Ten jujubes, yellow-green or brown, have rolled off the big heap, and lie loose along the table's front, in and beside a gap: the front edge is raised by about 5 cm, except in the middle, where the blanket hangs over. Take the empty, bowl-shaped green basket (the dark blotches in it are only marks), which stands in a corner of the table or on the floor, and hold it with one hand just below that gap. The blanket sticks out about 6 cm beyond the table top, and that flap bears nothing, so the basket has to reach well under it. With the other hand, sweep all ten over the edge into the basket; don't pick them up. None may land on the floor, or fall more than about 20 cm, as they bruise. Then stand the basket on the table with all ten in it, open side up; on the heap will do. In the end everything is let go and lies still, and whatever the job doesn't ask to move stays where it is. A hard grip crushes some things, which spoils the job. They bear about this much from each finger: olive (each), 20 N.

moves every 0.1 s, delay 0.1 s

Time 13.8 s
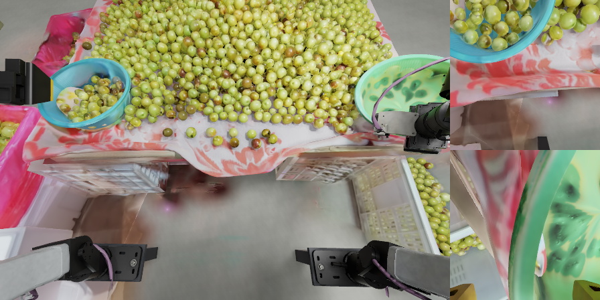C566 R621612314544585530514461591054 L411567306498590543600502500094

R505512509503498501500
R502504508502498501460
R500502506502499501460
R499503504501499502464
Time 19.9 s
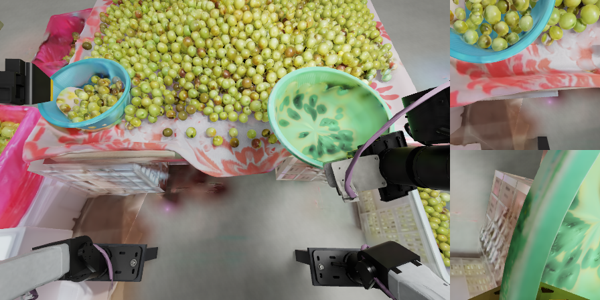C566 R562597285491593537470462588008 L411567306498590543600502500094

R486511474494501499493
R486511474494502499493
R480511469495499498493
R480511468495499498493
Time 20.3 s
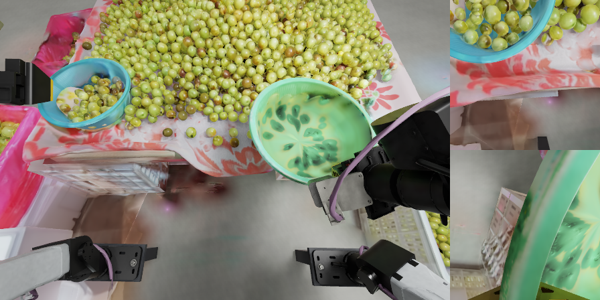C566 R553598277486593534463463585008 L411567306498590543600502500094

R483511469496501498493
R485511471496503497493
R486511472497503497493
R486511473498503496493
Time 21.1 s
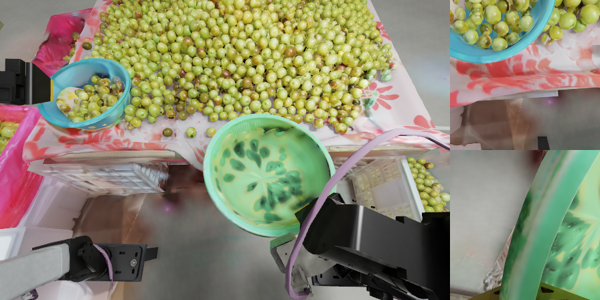C566 R535602256481594527450467580008 L411567306498590543600502500094

R487507482502505497493
R483505483503504499493
R478504481503503501493
R473505477503501501493
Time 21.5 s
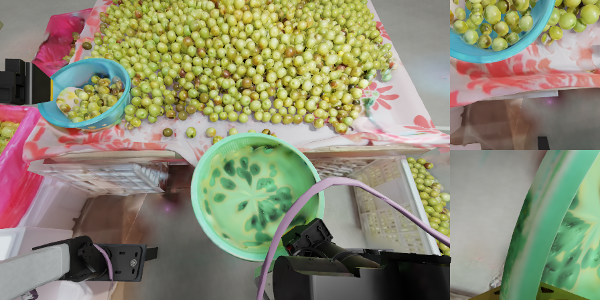C566 R530605249483595526447470579008 L411567306498590543600502500094

R473514478503500501493
R475521482503500502493
R477527484503500502493
R483537490504500501493 L507504502499500500495
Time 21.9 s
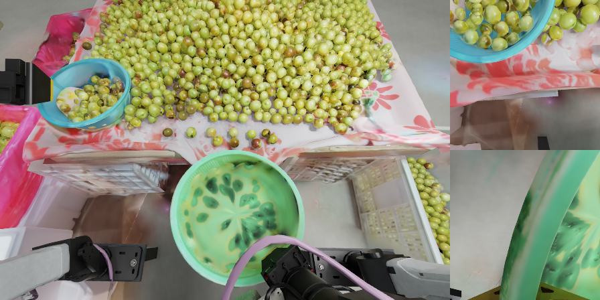C566 R520610239480595524442469576008 L411567306498590543600502500094

R489544495504500499493 L514508505498499500495
R493541500504500500493 L517511506
R494541503504500501493 L523517508497497499492
R494541505504499501493 L527520511496495500492
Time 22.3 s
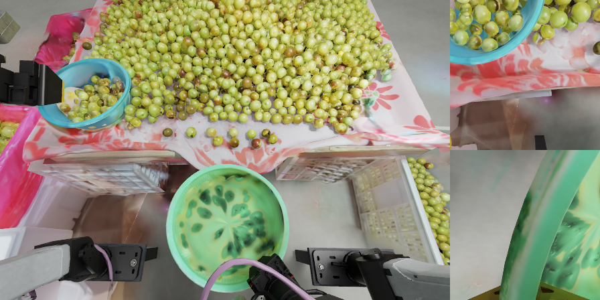C566 R518622236481595524440470574008 L416569307499591542600502498088

R496538506504499501493 L526519511496495500495
R497538506504499500493 L527520513496494500491
R497538507503499501493 L527522513496492500491
R497535507503499501493 L525521512496493500495
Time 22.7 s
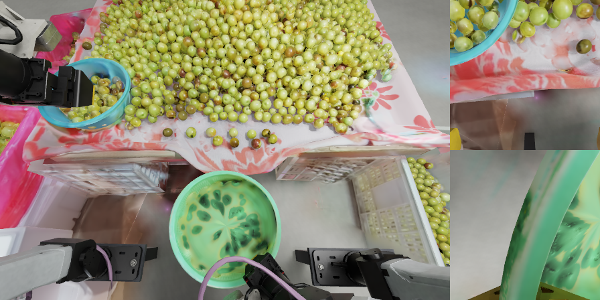C566 R517633236480595524440469573008 L426574310500593538600501498076

R499537507503498500493 L527521513496493500492
R498537507503498500493 L527522513496492500492
R498534508503499500493 L526521512497493500495
R500534510503499500493 L528523511496494500491
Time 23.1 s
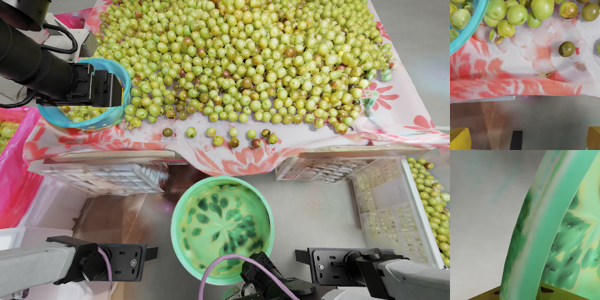C566 R517646236479595524437469571008 L438581314500594533600500500066

R500533512 L528523512496493501491
R501530512502499500493 L526521511496494501495
R504530519 L528521512496494501492
R505528524502498500493 L529519513497494501492
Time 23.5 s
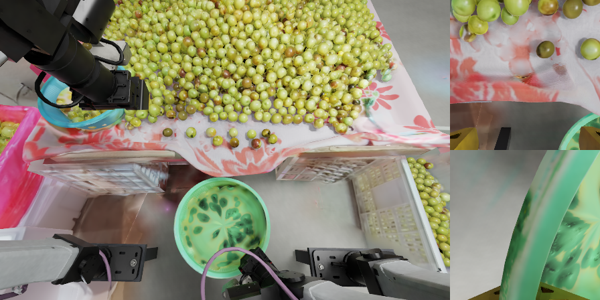C566 R516654239479595524437468571008 L447588316499596528600501503056

R506525525 L527515513498494500495
R508520530502497499493 L529515514498494500491
R508514535502497499493 L530516514498494500492
R508510534502497499493 L528515513498495501495
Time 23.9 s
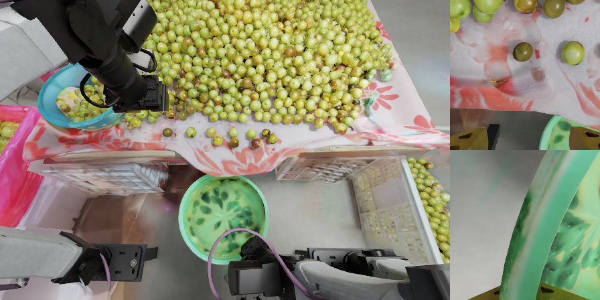C566 R517660248477594524438467571008 L458595319498597523600501506043

R512508535502497498493 L530518512497495501491
R514507535501495497493 L531518513496495501492
R514506532500496496493 L528516512497495501500
R515505534500496496493 L529518510496495501491
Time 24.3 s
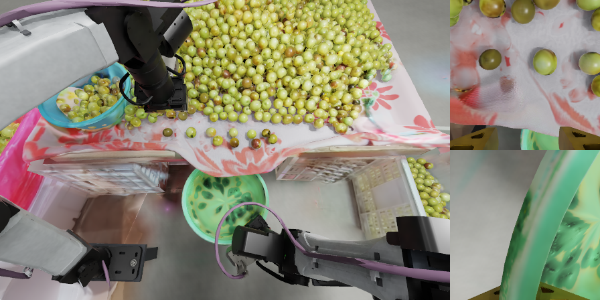C566 R519661261477594526440465572008 L469600324498598520600501508035

R514505531500495496493 L527519508496495501491
R512505529499495497493 L527517508496496501495
R509505519500495497493 L517513503496497501500
R506505514499495497493 L513511500495497501492
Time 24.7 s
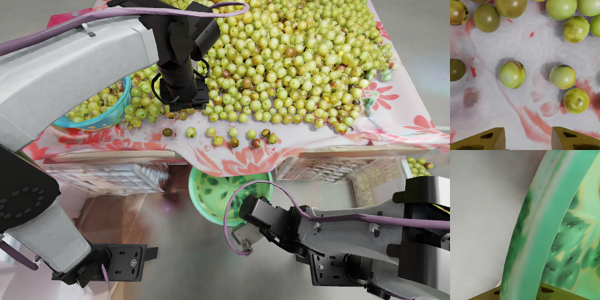C566 R523661271478594527439465571008 L477605327498598519599500510026

R505505513499496498493 L511509499495497501492
R505505514498497498493 L513510500496498501495
R507505514499498498493 L512512498495499502500
R506505510499498498493 L508512496495499502500
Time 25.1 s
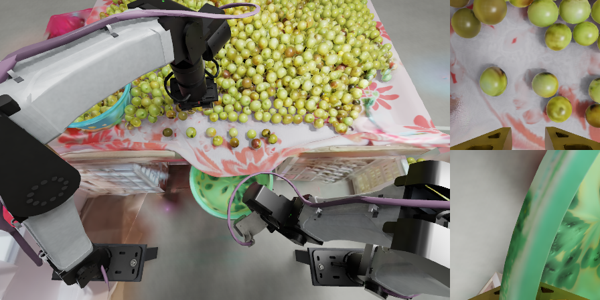C566 R524661276477594526437465570008 L483608329499598518599499512019

R505505507498498498493 L507509497495498502500
R505506506498499498493 L505509497495498502500
R505505507498499498493 L506508497495499502500
R506506506498499497493 L506510495495499503500
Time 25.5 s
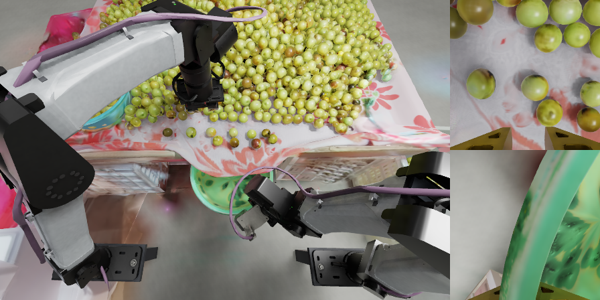C566 R524660279476594526437465569008 L485609330499599517599499513019

R506506504498499497493 L504509494495499503500
R505506501497499497493 L501507493496499503500
R506507498497500497493 L498506493496499503500
R506507497497500497493 L497505494496500503500
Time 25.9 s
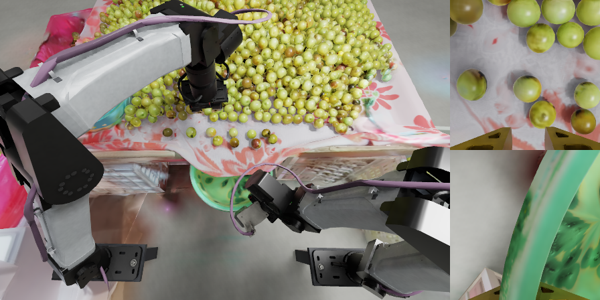C566 R523660281476593527436464568008 L487610330499599516599499514019

R507507496497500497493 L497505494496500503500
R507507496497500497493 L497505494496500503500
R507506496497501497493 L498505495497500502500
R505504497498501498493 L499504496
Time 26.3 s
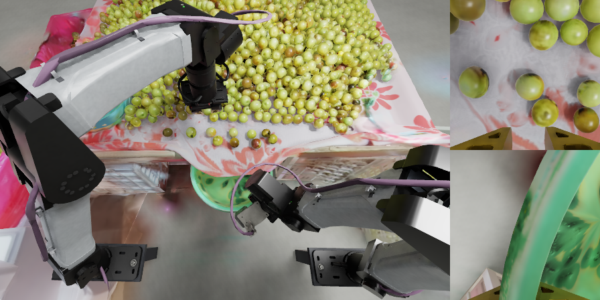C566 R524661281477594526436465568008 L486610329498599514599500514019

R503502498 L500502497
L500501498
hold
hold
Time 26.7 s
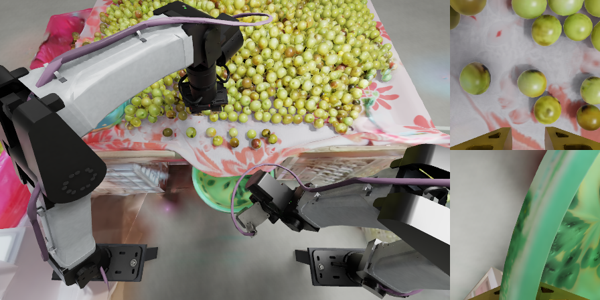C566 R525662280478595525435467569008 L486611328497599513599501514019

hold
L500513505
L500526509
L500537514
L502543517
L502538520
L501533522503500498500
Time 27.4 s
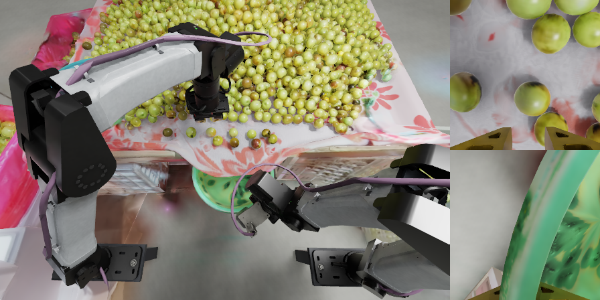C566 R525662280478595525435467569008 L487622329495599510599504514019

L500530519503500498500
L499532514503500498500
L498530509
L498526508
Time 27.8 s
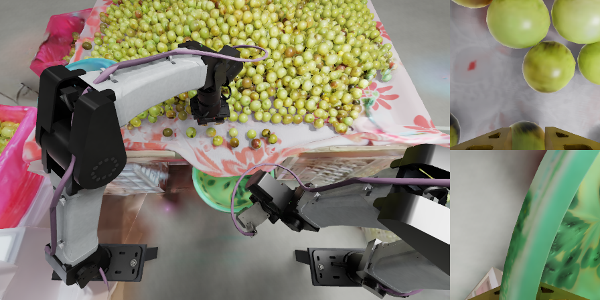C566 R525662280478595525436467569008 L487633332495599510599504514019

L500512507503500498500
L500502503502499499500
L501496497502497499500
L502495491502496499500
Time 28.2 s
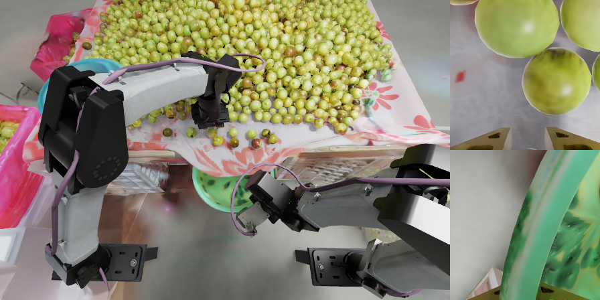C566 R525662280478595525436467569008 L487636333495599511599503515019

L502494486502493499500
L505489481503492499500
L509490475503490499500
L511492471503489499500
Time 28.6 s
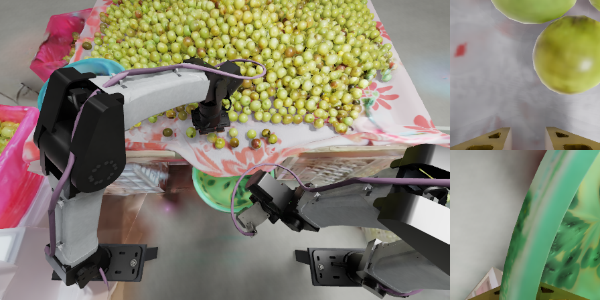C566 R525662280478595525436467569008 L487638328494599510598504521019

L514493467503486498500
L517494463503484498500
L513494472503486498500
L515494471502487498500
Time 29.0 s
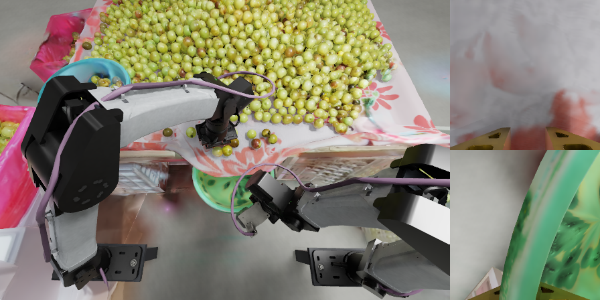C566 R525662280478595525436467569008 L493637315492599511594504532019

L516494470502488498500
L513494474501491498500
L505480485501492498500
L495465499501491498500
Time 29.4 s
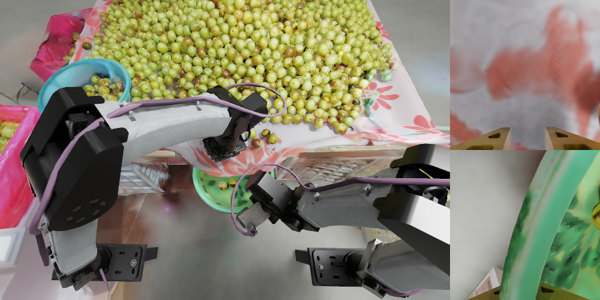C566 R525662280479595524435468569008 L498637307491599511592504540019

L489456506501491499500
L481455519503491498500
L472461528503491497500
L469472526502492499500
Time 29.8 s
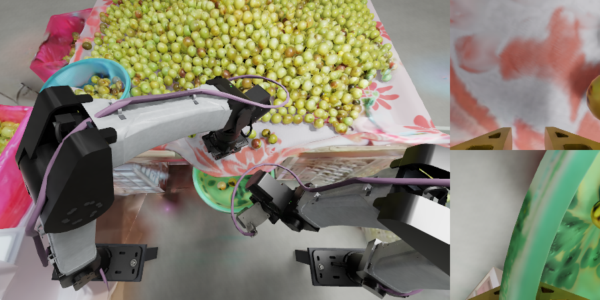C566 R525662280479595524435468569008 L495630311491599510588503547019

R497500501 L466478528501492499500
R495500501 L469479528502494499500
R494500501 L474480525502496499500
R490499501 L471482528502496499500
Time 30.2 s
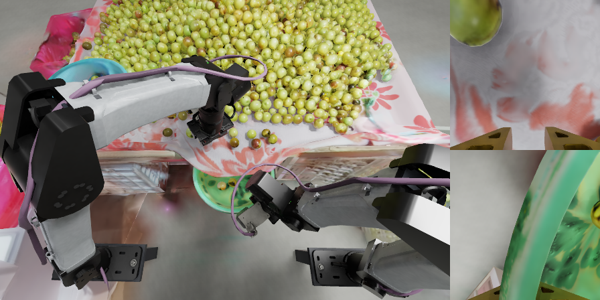C566 R526662280479595524436468569008 L486628319490599509583504555019

R487499502 L469485529502496499500
R487499501 L472488526501496500500
R488499500 L470492527500496500500
R490499500 L469496528500496501500
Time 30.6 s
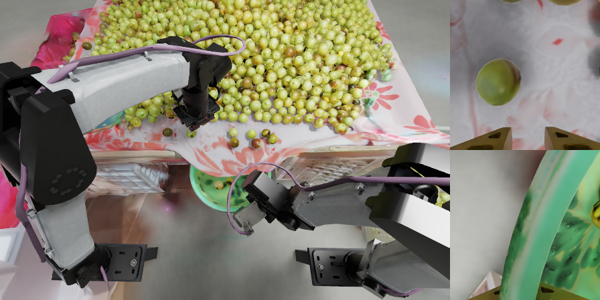C566 R522662281478594524436467570008 L477623329491599510579501562019

R491500500 L472499524499497501500
R492500500 L475509518
R493500499 L481517514
R495500499 L489526508
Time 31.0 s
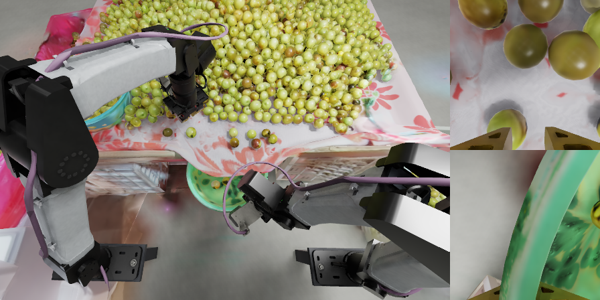C566 R520662281477594524436467570008 L471625335490599509576502565019

R497500499 L493534506
L496533504
L497528506
L500513505503501499500
